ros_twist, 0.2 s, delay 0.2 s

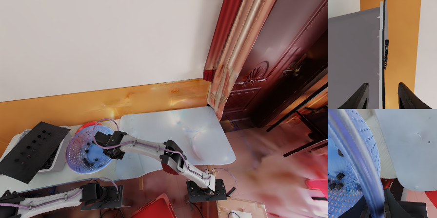R 180 223 203, 11 32 -94, -28 -90 -34, 10. L 25 746 143, 91 41 -2, 1 2 100, 31. Camera -91 -40 944, 62 -4 -79, -6 -100 0

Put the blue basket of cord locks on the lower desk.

right_twist: {linear: {x: -0.013, y: 0.048, z: -0.151}, angular: {x: -0.05, y: 0.02, z: 0.00}}
right_gripper: {position: 0.000}
left_twist: {linear: {x: 0.000, y: 0.000, z: 0.000}, angular: {x: 0.00, y: 0.00, z: 0.00}}
left_gripper: {position: 0.032}
